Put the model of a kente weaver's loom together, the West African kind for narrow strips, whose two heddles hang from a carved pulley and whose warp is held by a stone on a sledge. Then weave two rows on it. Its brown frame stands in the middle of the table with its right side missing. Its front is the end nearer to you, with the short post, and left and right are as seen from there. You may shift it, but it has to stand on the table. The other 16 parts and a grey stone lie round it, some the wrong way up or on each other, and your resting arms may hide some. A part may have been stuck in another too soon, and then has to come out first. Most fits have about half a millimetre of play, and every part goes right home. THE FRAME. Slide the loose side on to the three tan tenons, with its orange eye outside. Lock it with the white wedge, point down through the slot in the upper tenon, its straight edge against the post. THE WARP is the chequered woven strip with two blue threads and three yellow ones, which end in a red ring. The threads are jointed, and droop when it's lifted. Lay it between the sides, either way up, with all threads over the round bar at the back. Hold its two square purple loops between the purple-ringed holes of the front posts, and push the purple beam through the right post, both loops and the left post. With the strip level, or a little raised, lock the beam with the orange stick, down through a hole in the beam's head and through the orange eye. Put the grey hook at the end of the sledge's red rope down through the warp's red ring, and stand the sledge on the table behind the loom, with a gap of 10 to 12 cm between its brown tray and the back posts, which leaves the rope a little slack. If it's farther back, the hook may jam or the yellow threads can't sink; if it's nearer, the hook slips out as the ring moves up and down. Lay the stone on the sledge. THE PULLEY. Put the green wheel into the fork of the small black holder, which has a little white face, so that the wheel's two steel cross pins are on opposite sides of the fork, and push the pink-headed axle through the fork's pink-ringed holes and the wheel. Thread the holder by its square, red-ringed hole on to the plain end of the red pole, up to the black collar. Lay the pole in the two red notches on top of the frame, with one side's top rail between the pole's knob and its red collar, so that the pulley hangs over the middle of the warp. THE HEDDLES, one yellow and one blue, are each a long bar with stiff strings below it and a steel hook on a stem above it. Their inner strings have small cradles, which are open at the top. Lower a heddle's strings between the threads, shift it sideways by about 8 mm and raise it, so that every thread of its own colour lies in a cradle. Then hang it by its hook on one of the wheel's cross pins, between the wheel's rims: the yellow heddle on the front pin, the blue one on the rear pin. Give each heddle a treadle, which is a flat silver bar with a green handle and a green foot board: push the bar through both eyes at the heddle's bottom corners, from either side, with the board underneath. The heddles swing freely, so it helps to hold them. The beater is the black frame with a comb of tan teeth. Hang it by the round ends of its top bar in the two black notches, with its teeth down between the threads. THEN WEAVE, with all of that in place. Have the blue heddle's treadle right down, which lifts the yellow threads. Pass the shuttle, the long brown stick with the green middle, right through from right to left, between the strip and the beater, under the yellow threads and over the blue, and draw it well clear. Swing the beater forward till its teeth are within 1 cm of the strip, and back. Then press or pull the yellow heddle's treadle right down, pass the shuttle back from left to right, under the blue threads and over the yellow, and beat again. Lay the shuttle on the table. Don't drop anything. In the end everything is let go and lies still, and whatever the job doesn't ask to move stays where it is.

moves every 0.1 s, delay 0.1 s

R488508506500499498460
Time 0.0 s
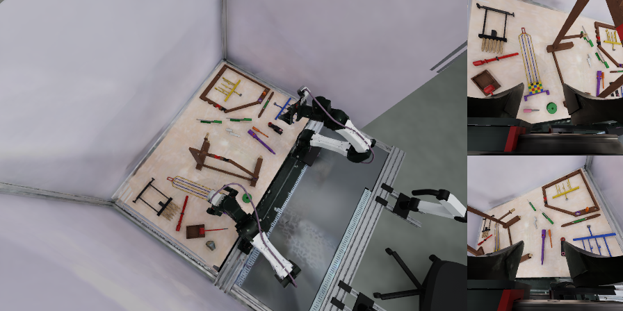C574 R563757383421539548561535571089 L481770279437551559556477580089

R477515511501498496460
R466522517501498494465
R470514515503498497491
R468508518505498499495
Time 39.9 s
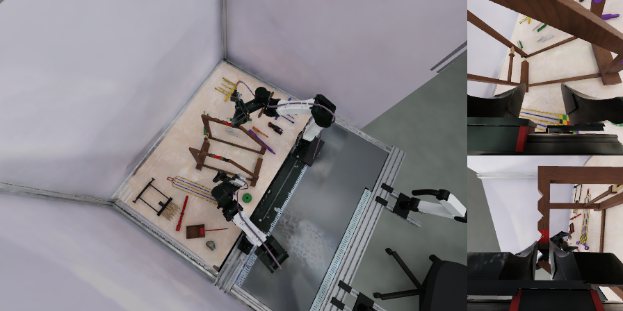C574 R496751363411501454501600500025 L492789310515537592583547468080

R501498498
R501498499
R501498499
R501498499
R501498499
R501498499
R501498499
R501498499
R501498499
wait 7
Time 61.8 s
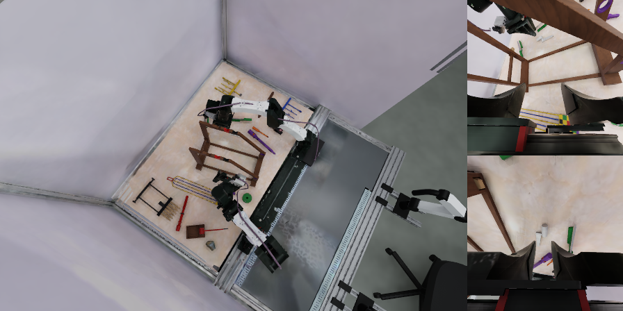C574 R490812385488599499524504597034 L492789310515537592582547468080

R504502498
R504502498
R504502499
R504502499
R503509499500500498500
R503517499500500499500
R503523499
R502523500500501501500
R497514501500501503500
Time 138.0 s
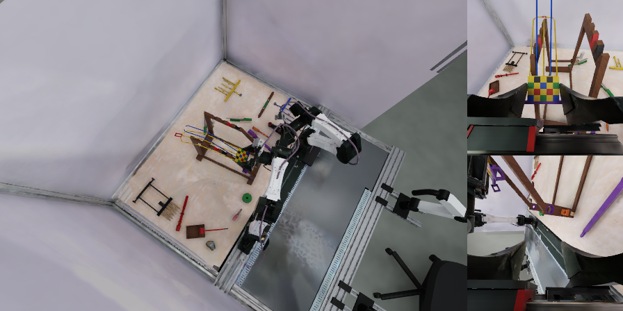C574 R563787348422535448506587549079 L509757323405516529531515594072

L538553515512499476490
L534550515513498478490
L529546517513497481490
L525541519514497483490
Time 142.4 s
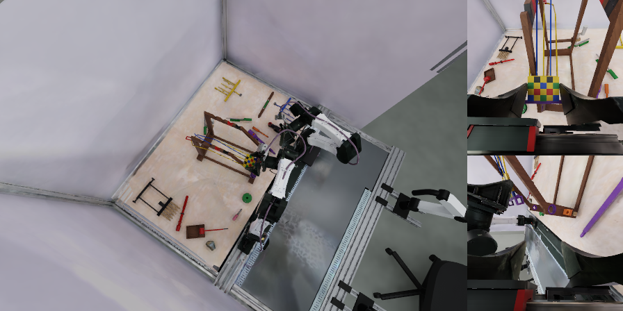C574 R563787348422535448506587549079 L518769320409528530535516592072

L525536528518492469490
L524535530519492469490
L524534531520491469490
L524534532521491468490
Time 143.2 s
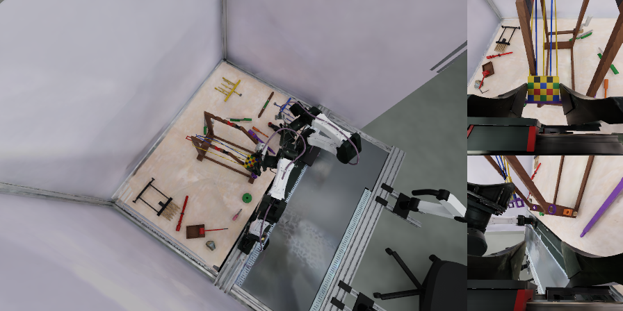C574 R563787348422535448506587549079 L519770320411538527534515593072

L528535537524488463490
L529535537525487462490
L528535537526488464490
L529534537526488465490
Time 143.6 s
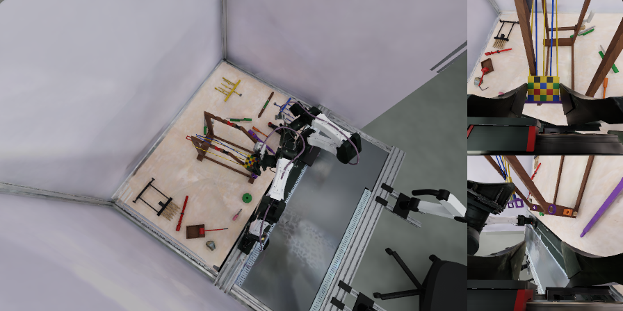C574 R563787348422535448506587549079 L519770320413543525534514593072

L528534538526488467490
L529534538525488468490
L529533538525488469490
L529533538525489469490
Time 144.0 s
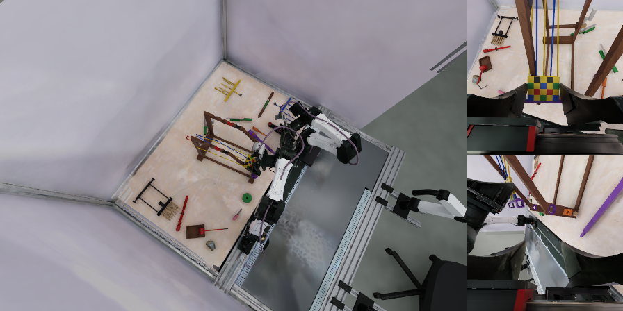C574 R563787348422535448506587549079 L519771320414545524533512593072

L528533537525489470490
L528533538525489470490
L529533538525489470490
L529533538525489470490
L528533538525489470490
L528533538525489470490
L528533538525489470490
L528533538525489471490
L528533538525489471490
L528532538525489471490
L528532538525489471490
L528532538525489471490
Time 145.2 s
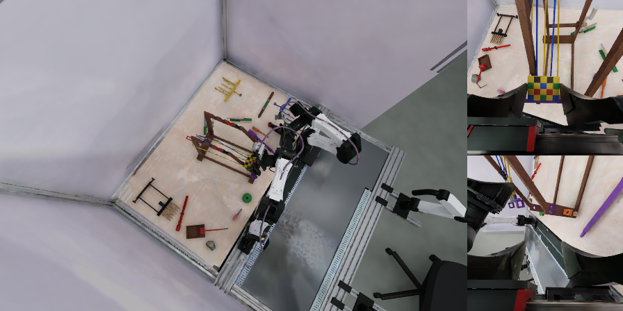C574 R563787348422535448506587549079 L519771320415546524533512594072

L528532538525489471490
L528532538525489471490
L528532538525489471490
L528532538525489471490
L528532538525489471490
L528532538525489471490
L528532538525489471490
L528532538525489471490
L528532538525489471490
L528532538525489471490
L528532538525489471490
L528532538525489471490
L527531539526489469490
L527531539527488467490
L527531540527488465490
L527531541528488464490
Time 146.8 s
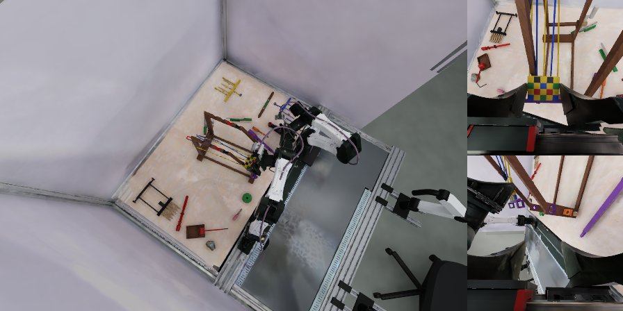C574 R563787348422535448506587549079 L519771320416548524533511594072

L526530542528487463490
L526530543529487463490
L526529543529487463490
L526529544530487463490
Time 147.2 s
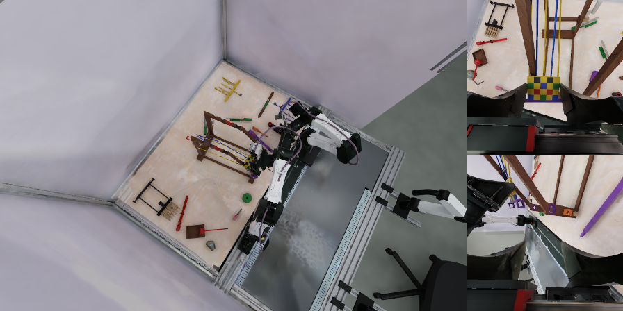C574 R563787348422535448506587549079 L519771319419554523533508594073

L525528545530486463490
L525527546529486464490
L525527547529486465490
L524526548529486466490
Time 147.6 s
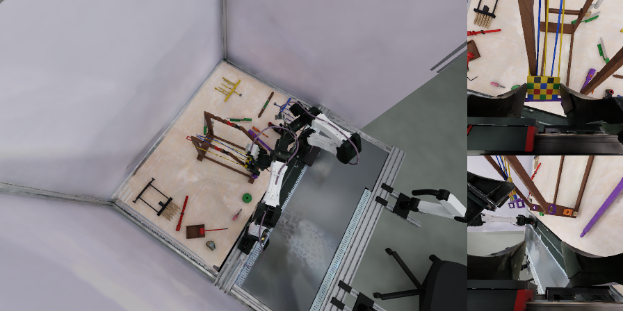C574 R563787348422535448506587549079 L519772319425562524532502595073

L524525548528486468490
L525525548527486471490
L524525548526486473490
L524524548526487474490
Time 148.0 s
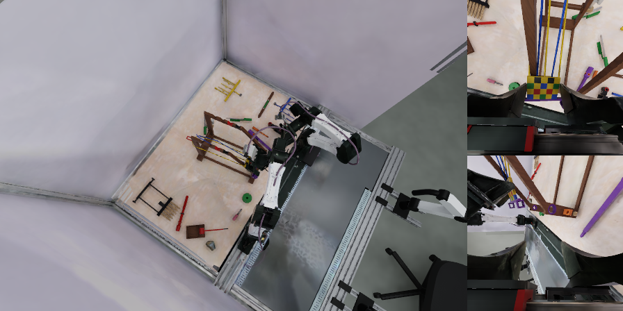C574 R563787348422535448506587549079 L519772319429566524530498595074

L524524548526487475490
L524524548526487475490
L524524548526487475490
L524524548526487475490
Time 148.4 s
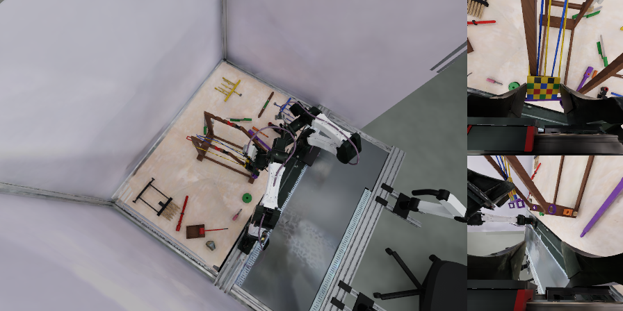C574 R563787348422535448506587549079 L519772319429567524530498595074

L524524548526487475490
L524524548526487476490
L524524548526487476490
L524524548525487476490
L524524548526487476490
L524524548526487476490
L524524548525487476490
L524524548525487476490
L524524548526487476490
L524524548526487476490
L524524548526487476490
L524524548526487476490
L524524548525487476490
L524524548525487476490
L524524548525487476490
L524524548525487476490
L524524548526487476490
L524524548526487476490
L524524548525487476490
L524524548525487476490
L524524548526486474490
L524525548527486471490
L524525548527486469490
L524525548528486467490
L524525548527486467490
L524525548527486468490
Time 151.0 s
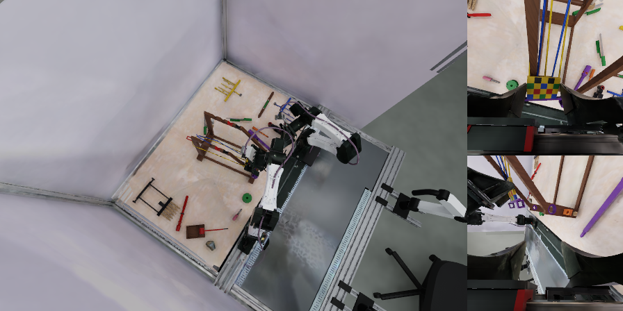C574 R563787348422535448506587549079 L519773319434571525529493596074

L524525548526486468490
L523524548525485469490
L523524548524485469490
L523524548524485469490
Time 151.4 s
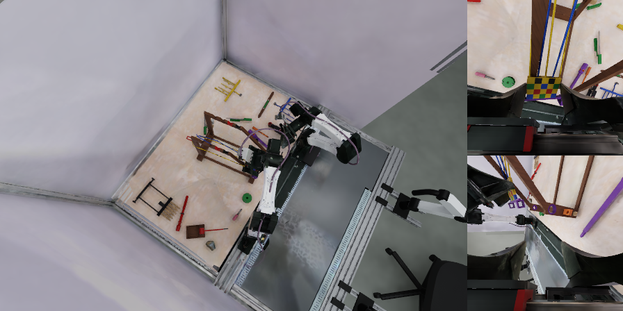C574 R563787348422535448506587549079 L519773319440576527526487596075

L522524548524485469490
L522524548523485469490
L522523548522486472490
L522523548521486475490
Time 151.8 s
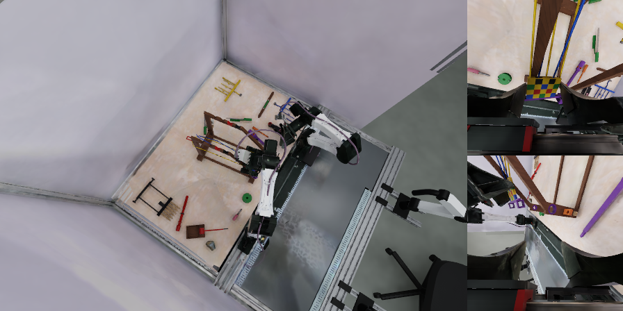C574 R563787348422535448506587549079 L520774319447580529523481595075

L521522547520486478490
L521522547519486479490
L521520547519486480490
L521520547519486480490
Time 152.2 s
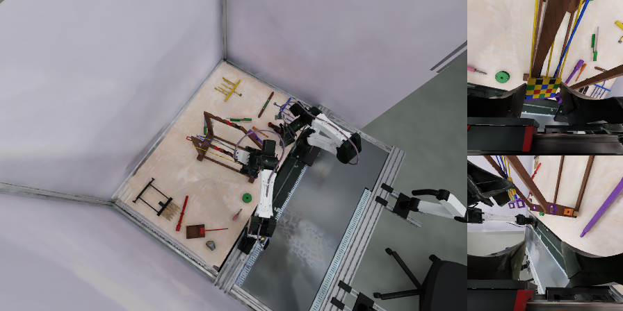C574 R563787348422535448506587549079 L520774319450581529522479595075

L520519546519486480490
L520519546519486480490
L521519546519486480490
L520519546519486480490
L520519546519486480490
L520519546519486480490
L521519546519486480490
L521519546519486480490
L520519546519486480490
L520519546519486480490
L520519546519486480490
L520519546519486480490
L520519546519486480490
L520519546519486481490
L520519546519486481490
L520519546519486481490
L520519546519486481490
L520519546519486481490
L520519546519486481490
L520519546519486481490
L520519546519486481490
L520519546519486481490
L519519545519486481490
L519519543519486481490
L518519542519486481490
L517520540519486481490
L516522539518487481490
L516522538518487481490
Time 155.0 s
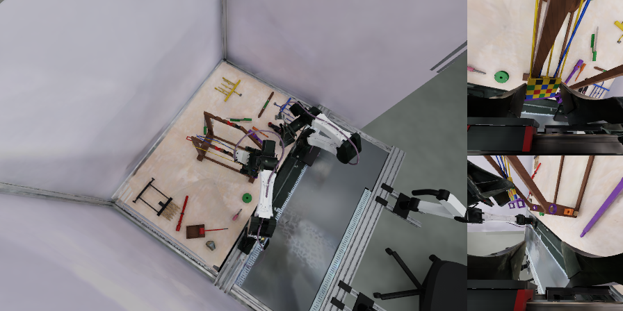C574 R563787348422535448506587549079 L520774319450581530522478595075

L515522537517487481490
L514521536516487482490
L514521536515487483490
L514521536514487483490
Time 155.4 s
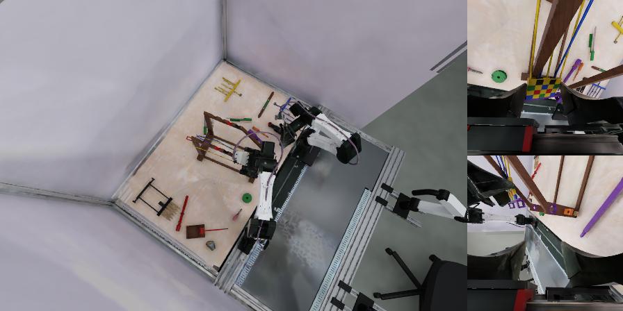C574 R563787348422535448506587549079 L520775319452582532521475595075

L514521535514487484490
L514521535514487484490
L514520535514487484490
L514521535514487484490
L513521535514487484490
L514521535514487484490
L513521534514487484490
L513521534514487484490
L513521534514487484490
L513521534514487484490
L513521534514487484490
L513521534514487484490
L513521534513487484490
L513521534513487484490
L513521534513487484490
L513520533514487484490
L513520533514487484490
L513521534513487484490
L513521534513487484490
L513521534513487484490
L513520533514487485490
L513520533514487485490
L513521533513487485490
L513521534513487485490
L513521534513487485490
L513521533513487485490
L513520533514487485490
L513520533513487485490
L513521533513487485490
L513522533513487485490
L513521533513487485490
L513521533513487485490
L513521533513487485490
L513521533513487485490
L513521533513487485490
L513521533513487485490
L513521533513487485490
L512521533513487485490
L512522533513487485490
L512521533513487485490
L512522533513487485490
L512522533513487485490
L512522533513487485490
L512522533513487485490
L512522533513487485490
L512522533513487485490
L513522533513487485490
L513522533513487485490
L513522533513487485490
L513522533513487485490
L513522533513487485490
L513522533513487485490
L513522533513487485490
L513522533513487485490
L513522533513487485490
L513522533513487485490
L513522533513487485490
L513522533513487485490
L513522533513487485490
L513522533513487485490
L513522533513487485490
L513522533513487485490
L513522533513487485490
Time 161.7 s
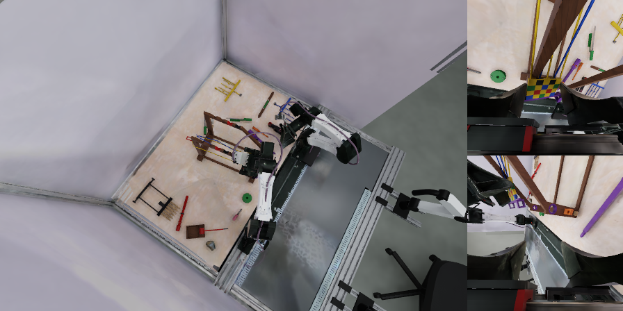C574 R563787348422535448506587549079 L520775320453582533520474594075

L513522533513487485490
L513522533513487485490
L513522533513487485490
L513523534513487485490
L513523534513487485490
L513522534513487485490
L513522533513487485490
L513521533513487485490
L512521533513487485490
L513521533513487485490
L513521533513487485490
L513521533513487485490
L512521533513487485490
L512521533513487485490
L513521533513487485490
L513522533513487485490
L512522533513487485490
L513521533513487485490
L513521533513487485490
L513522533513487485490
L513521533513487485490
L513521533513487485490
L513521533513487485490
L512521533513487485490
L512521533513487485490
L513522533513487485490
L513522533513487485490
L513522533513487485490
L513521533513487485490
L513521533513487485490
L512521533513487485490
L512521533513487485490
L513521533513487485490
L513522533513487485490
L513522533513487485490
L512521533513487485490
L513522533513487485490
L513522533513487485490
L513522533513487485490
L513521533513487485490
L513521533513487485490
L513521533513487485490
L513521533514487485490
L513522533513487485490
L513522533513487485490
L513523534513487485490
L513522533513487485490
L513521533513487485490
L513521533513487485490
L513521533513487485490
L513521533513487485490
L513521533513487485490
L513521533514487485490
L513521533514487485490
L512522533513487485490
L513523533513487485490
L513523533513487485490
L512522533513487485490
L512522533513487485490
L513522533513487485490
L513522533513487485490
L512522533513487485490
L512522533513487485490
L513522533513487485490
L513522533513487485490
L513522533513487485490
L512522533513487485490
L513522533513487485490
L513522533513487485490
L512522533513487485490
L512522533513487485490
L513522533513487485490
L512522533513487485490
L513522533513487485490
L513522533513487485490
L512522533513487485490
L512522533513487485490
L513522533513487485490
L513522533513487485490
L512522533513487485490
L512522533513487485490
L513522533513487485490
L512522533513487485490
L512522533513487485490
L512522533513487485490
L512522533513487485490
L512522533513487485490
L512522533513487485490
L512522533513487485490
L512522533513487485490
L512522533513487485490
L512522533513487485490
L512522533513487485490
L512522533513487485490
L512522533513487485490
L512523533513487485490
L512522533513487485490
L512523533513487485490
L512522533513487485490
L512522533513487485490
L512522533513487486490
L512522533513487486490
L512522533513487485490
L512522533513487485490
L512523533513487486490
L512523533513487486490
L512523533513487486490
L512523533513487485490
L512523533513487485490
L513523533513487486490
L512523533513487486490
L512523533513487486490
L512523533513487486490
L512523533513487486490
L512523533513487486490
L512523533513487486490
L512523533513487486490
L512523533513487486490
L512523533513487486490
L512523533513487486490
L512523533513487486490
L512523533513487486490
L512523533513487486490
L512523533513487486490
L512523533513487486490
L512523533512487486490
L512523533512487486490
L512523533513487486490
L512523533512487486490
L512523533512487486490
L512523533512487486490
L512523533513487486490
L512523533513487486490
L512523533512487486490
L512524533512487486490
L512524533512487486490
L512523533512487486490
L512524533512487486490
L512523533513487486490
L512524533513487486490
L512524533512487486490
L512524533512487486490
L512523533512487486490
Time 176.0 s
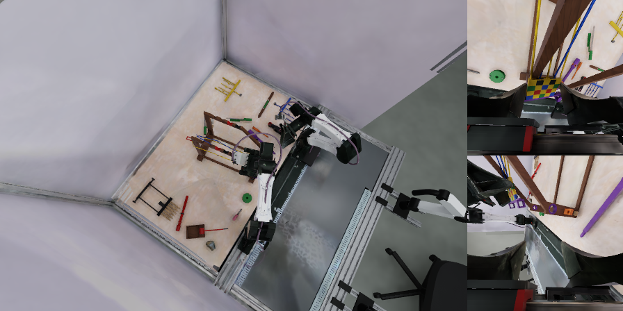C574 R563787348422535448506587549079 L520775320454582534520472594075

L512524533512487486490
L512524533512487486490
L512524533512487486490
L512524533512487486490
L512524533512487486490
L512524533512487486490
L512524533512487486490
L512524533512487486490
L512524533512487486490
L512524533512487486490
L511523528509489492490
L509521522505491498490
L507520517501493503490
L504519512498495509490
L503518508495497512490
L501518504494499512490
L501517502494500510490
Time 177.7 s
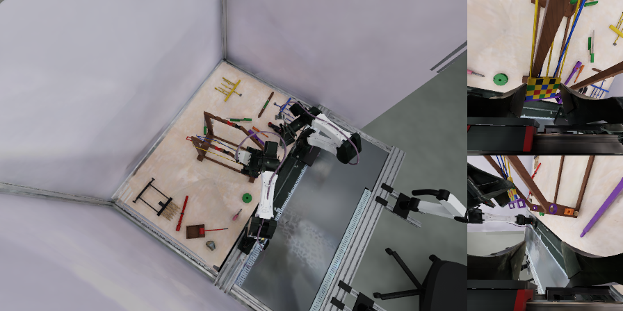C574 R563787348422535448506587549079 L520774320445577532524478595075

L501518499493501509490
L500519497491502510490
L500519494489503510490
L500519494489503509490
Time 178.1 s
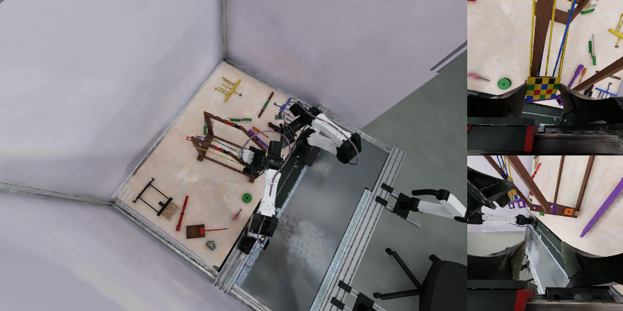C574 R563787348422535448506587549079 L520774320437571531527483595074

L499519494488503511490
L499519494488503512490
L499519494487503514490
L499519494487503515490
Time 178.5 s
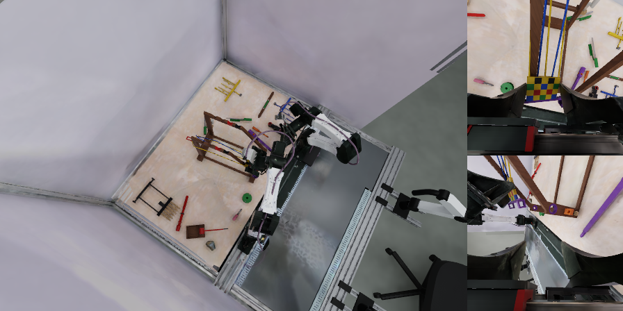C574 R563787348422535448506587549079 L520774320431566531530487595073

L499520494486502515490
L499520494486502515490
L499520494486502515490
L499520494487502514490
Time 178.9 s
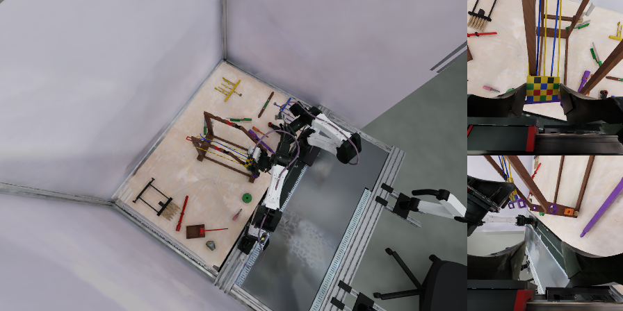C574 R563787348422535448506587549079 L519773320421554530534497594072

L500521494487502514490
L500521494487501513490
L500521494486501514490
L499521494486501515490
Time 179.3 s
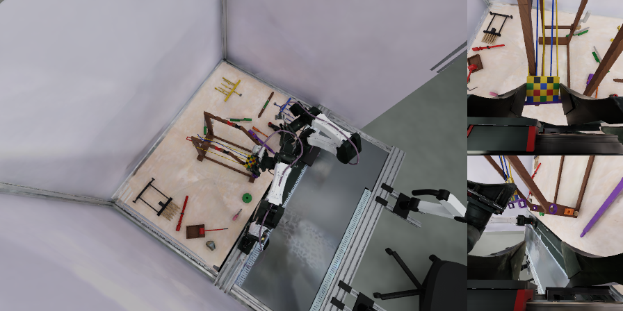C574 R563787348422535448506587549079 L519773320415544530536504593072

L499521494488500511490
L499522494489500506490
L499523494490499502490
L500523494490499500490
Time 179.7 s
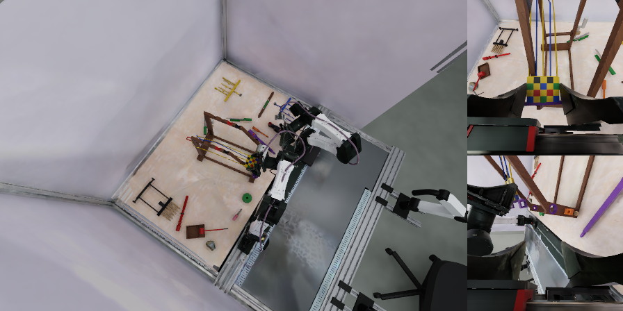C574 R563787348422535448506587549079 L519772320411534530536512593072

L501523494490499500490
L501523494490499500490
L501523494490499500490
L501523494490499499490
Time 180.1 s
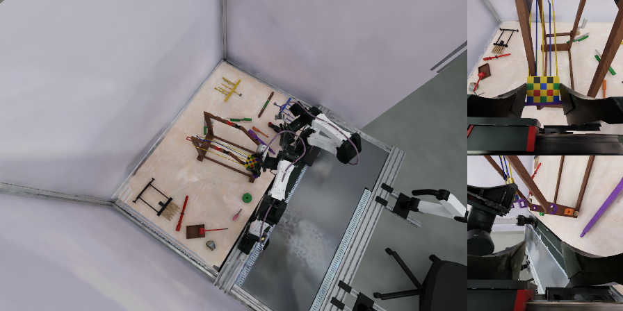C574 R563787348422535448506587549079 L519772320411533530536512592072

L501523494490499499490
L501523494490499499490
L501518496493499499490
L500513497495500499490
L500508499497500500490
L500503501500500500490
L500504500
L500504500
L500504500
L500504500
L500504500
L500504500
L500504500
L500504500
L500504500499500499514
L500504500499500499508
L500504500499500499507
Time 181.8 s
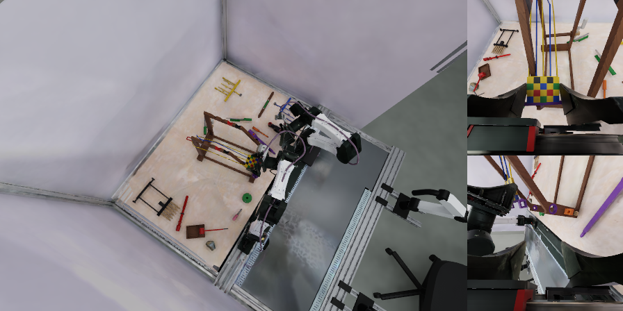C574 R563787348422535448506587549079 L519772320411533531536513592077

L501505500
L501505500
L501505501
L501505501
L501506501
L501507501
L501507501
L501507501
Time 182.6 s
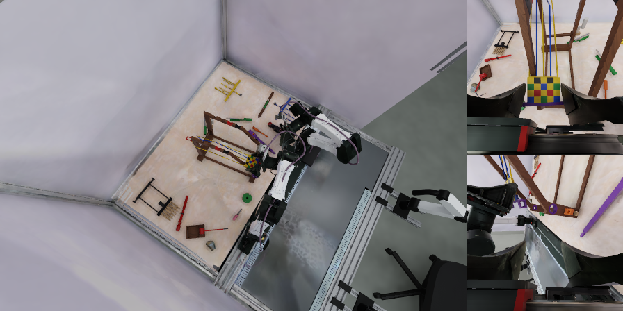C574 R563787348422535448506587549079 L519772320410532530536514592079

L501507501
L501507501
L501507501
L501506501
L501506501
L501506501
L501507500500499497500
L500508500499499495500
L499508499498499494500
L499508499497498493500
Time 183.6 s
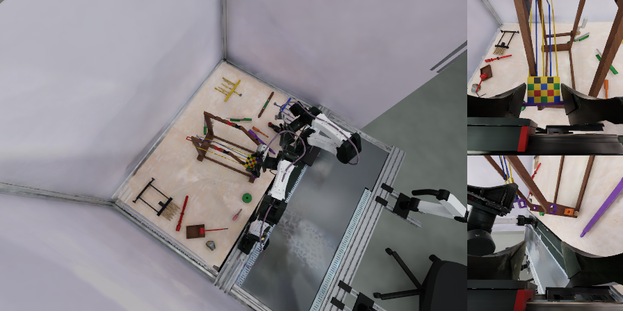C574 R563787348422535448506587549079 L519772320411533530537515592079

L499507499498498493500
L500506499500498494500
L501505500501498494500
L502505501502499494500
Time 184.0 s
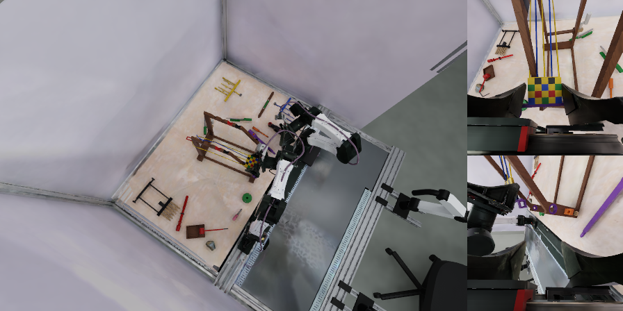C574 R563787348422535448506587549079 L518773320411534529537518591079

L502504501502499494500
L502504501502499494500
L501504501502498494500
L501504501503498494500
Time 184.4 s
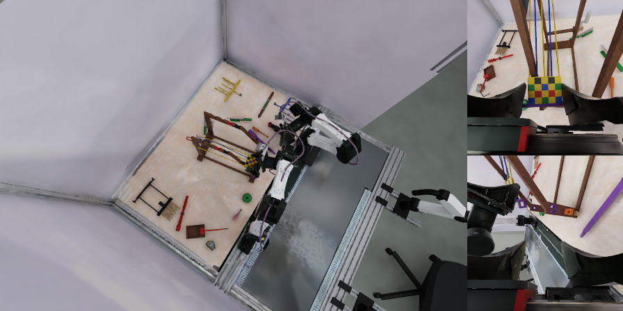C574 R563787348422535448506587549079 L518773320411535529537519591079

L501503501503498494500
L501503501503498494500
L501504501503498494500
L501504501503498494500
L501503501503498494500
L501504501503498495500
L502503501503498495500
L501503501503498494500
L501503501503498494500
L501503501503498495500
L501503501503498495500
L502503501503498494500
L501503501503498494500
L501503501503498495500
L501503501503498495500
L502503501503498494500
L501503501503498494500
L501503501503498495500
L501503501503498495500
L501503501503498494500
L501503501503498494500
L501501501502499497460
L500500501500500500460
L499499500500500500460
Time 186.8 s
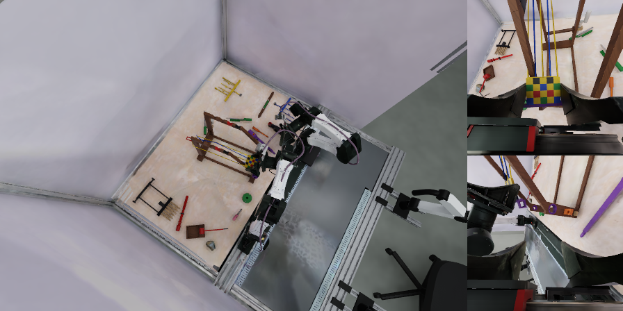C574 R563787348422535448506587549079 L519773320411535529537519591072

L499500499500499499460
L499500499500499499460
hold
L498496500501499499490
L497492501503499498490
L497489502505499498490
L496485503506499497490
L495482504508499496490
L494478505509499496490
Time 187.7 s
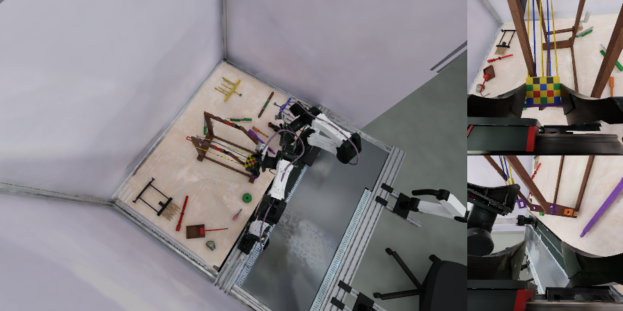C574 R563787348422535448506587549079 L519773320411535529537519591072

L493474506510499496490
L491470507512500496490
L488465508513500497490
L486460510514500499490
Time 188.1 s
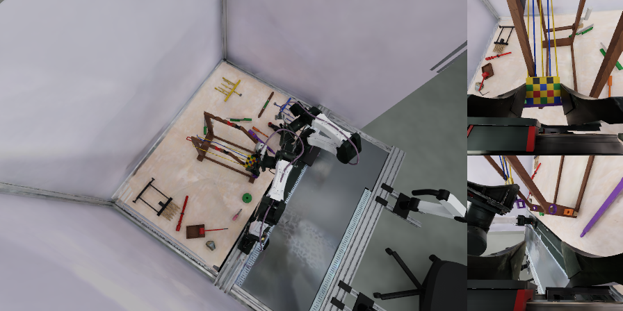C574 R563787348422535448506587549079 L519773320413539529538518591072

L483455511514500501490
L480450512514500504490
L477445513515500505490
L474440514517500506490
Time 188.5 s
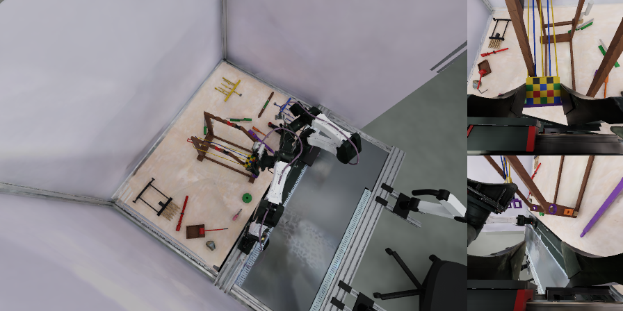C574 R563787348422535448506587549079 L519772320417547529540515591072

L472436516519500508490
L470431516521499509490
L472433515521499511490
L475433513521498513490
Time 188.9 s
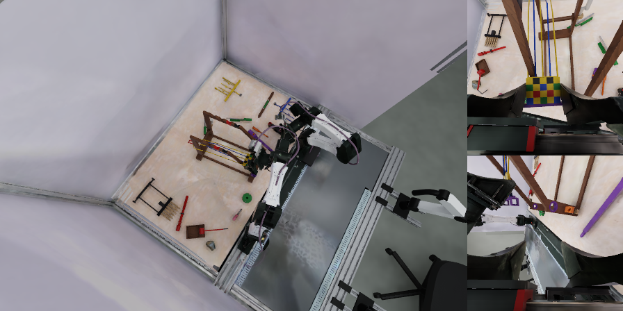C574 R563787348422535448506587549079 L517771321420553529542514590072

L474428512522498514490
L475428511522498514490
L475428511522498514490
L476429510523497514490
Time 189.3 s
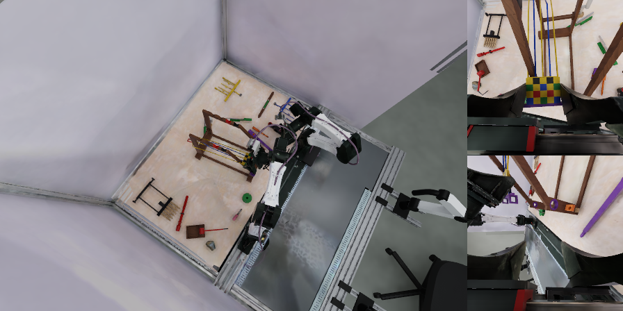C574 R563787348422535448506587549079 L516771322421554529543514589072

L477430509523497514490
L478430509523497514490
L478430509523496514490
L478430509523497514490
L478430509523497515490
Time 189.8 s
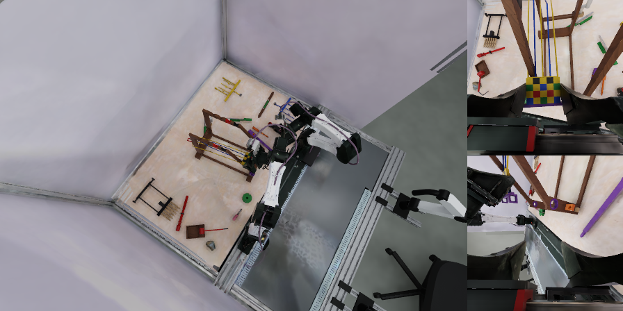C574 R563787348422535448506587549079 L516770323422555529543514589072

L477430509523497515490
L477430509523497515490
L477430509523497515490
L478430509523497515490
L477430509523496515490
L500500500500500500490
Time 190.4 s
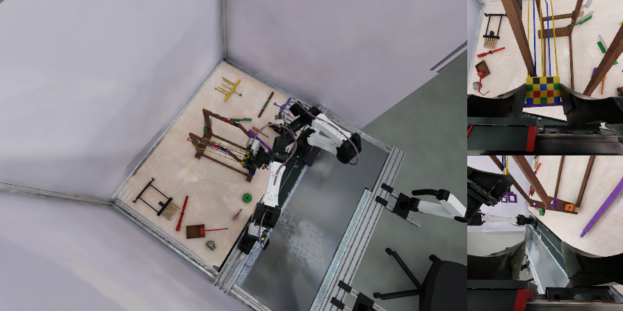C574 R563787348422535448506587549079 L515770323422555529544515589072

L500500500
L499498501
L497493504503500504490
L497493504503500504490
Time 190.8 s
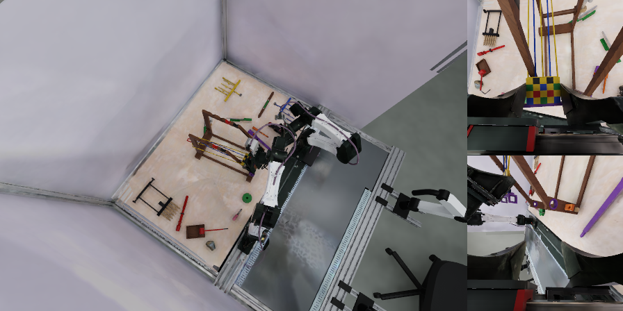C574 R563787348422535448506587549079 L515771322423558528544516588072

L497493504503500504490
L497493504505500503490
L497493504507500502490
L497493504509500501490
L498492505510500500490
L499492505509500500490
L500492506509500500490
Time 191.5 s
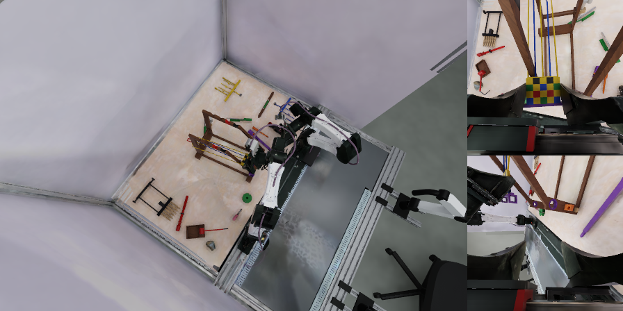C574 R563787348422535448506587549079 L515771321423557529545515588072

L500492506509500500490
L500492506509500500490
L500492506509499500490
L500492507509499500490
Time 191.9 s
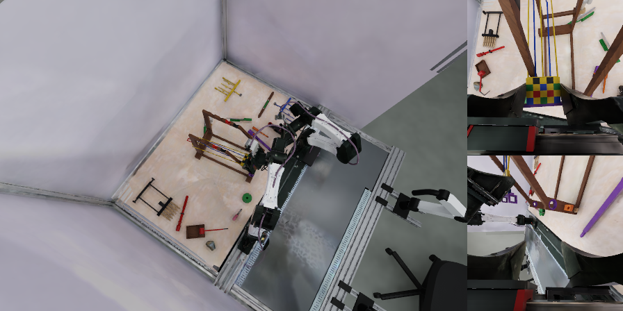C574 R563787348422535448506587549079 L515771321423557529545515588072

L500492507509499500490
L500492507509499500490
L500492507509499500490
L500492507509499500490
L500492506508499500490
L500492507508499500490
L500493507508499500490
